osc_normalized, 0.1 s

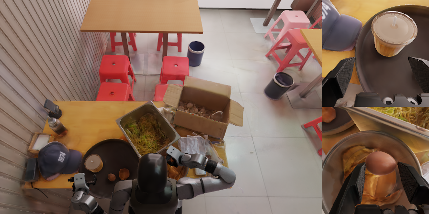R 187 -80 134, 33 53 -78, 85 -53 0, 47. L 97 370 96, 78 13 -61, 17 -98 1, 81. Camera -151 -12 1193, 54 -1 -84, 0 -100 2

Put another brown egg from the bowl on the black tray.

[-0.010, 0.037, 0.060, 0.011, -0.002, 0.110, -0.04, 0.000, 0.000, 0.000, 0.000, 0.000, 0.000, -1.00]
